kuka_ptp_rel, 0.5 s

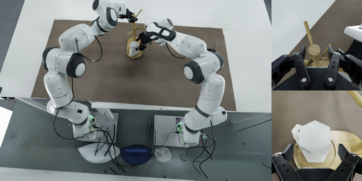R joints 14 30 15 -96 45 136 -96, 600 32 94, -3 67 -75, 100 5 0, 87. L joints -17 18 -15 -95 -44 149 66, 714 54 275, 41 -64 -65, -85 -53 -1, 53. Camera -212 0 1186, 35 1 -94, 6 -100 1

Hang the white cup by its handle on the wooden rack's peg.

R: PTP_REL {A1 1.71, A2 2.26, A3 0.14, A4 1.12, A5 0.23, A6 2.32, A7 0.45}
R: GRIP(88.2)
L: GRIP(52.9)
